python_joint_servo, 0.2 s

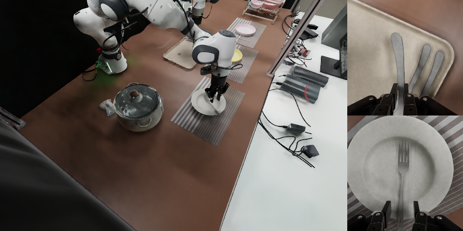R joints -16 46 25 -86 -33 132 -124, 746 -503 91, 15 -11 -98, 59 81 -1, 39. L joints -11 35 -46 -117 37 138 82, 344 45 65, 0 -1 -100, -32 95 -1, 14. Camera 825 -1094 762, -28 47 -84, 86 52 0
right.servo_j([-0.287, 0.796, 0.428, -1.495, -0.570, 2.305, -2.156])
right.gripper.move(0.039)
left.servo_j([-0.188, 0.618, -0.796, -2.047, 0.652, 2.410, 1.431])
left.gripper.move(0.014)

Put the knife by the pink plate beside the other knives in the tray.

right.servo_j([-0.297, 0.835, 0.431, -1.448, -0.551, 2.290, -2.176])
left.servo_j([-0.195, 0.669, -0.807, -1.989, 0.693, 2.365, 1.594])
left.gripper.move(0.000)
